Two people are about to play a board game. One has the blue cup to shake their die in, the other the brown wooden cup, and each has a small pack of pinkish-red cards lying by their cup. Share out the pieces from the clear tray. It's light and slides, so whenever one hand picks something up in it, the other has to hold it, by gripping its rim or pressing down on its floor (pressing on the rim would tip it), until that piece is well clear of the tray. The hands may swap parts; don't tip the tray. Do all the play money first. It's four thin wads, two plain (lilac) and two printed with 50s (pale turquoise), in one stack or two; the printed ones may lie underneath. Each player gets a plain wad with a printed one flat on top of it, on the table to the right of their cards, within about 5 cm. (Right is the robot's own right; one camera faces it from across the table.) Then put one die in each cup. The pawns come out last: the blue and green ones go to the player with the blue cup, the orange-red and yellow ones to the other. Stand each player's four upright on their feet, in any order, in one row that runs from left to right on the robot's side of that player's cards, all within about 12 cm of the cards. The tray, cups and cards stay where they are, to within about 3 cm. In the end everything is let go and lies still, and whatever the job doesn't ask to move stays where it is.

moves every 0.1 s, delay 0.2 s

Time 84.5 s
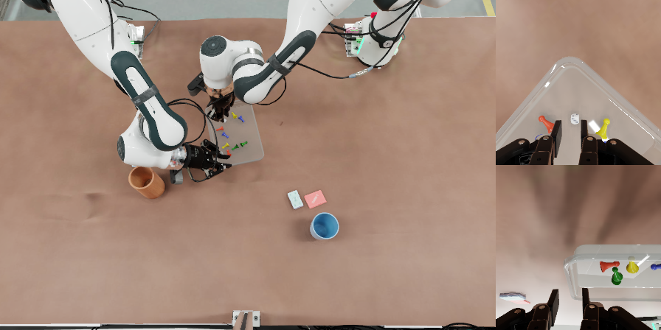C569 R477746345574566513480503598030e390620411 L470750390498600497560503580025e571625421

R500517500 L501499502
R500512500 L501499502
R500509500 L501499502
R500504500 L501499502
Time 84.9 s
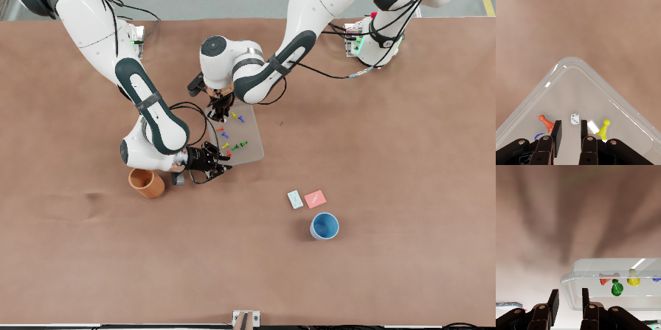C569 R477751345573566515480501598030e391623409 L470750390498600497558504582025e571625421

L501499502
L501499502
L501499502
L501499502
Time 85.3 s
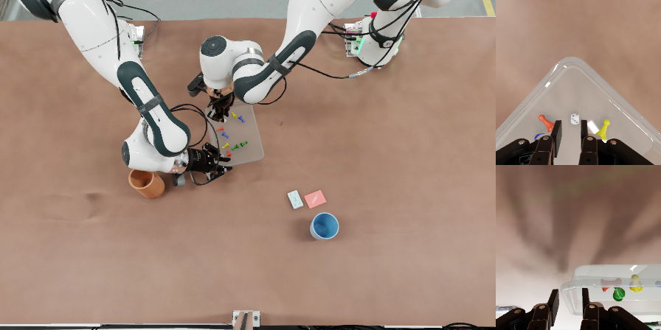C569 R477752345573566515480501598030e392624408 L470751390499600497557503582025e571625421

R499501502 L501499502
R499501502 L501499502
R499501502
R499501502
R499501501
R499501501
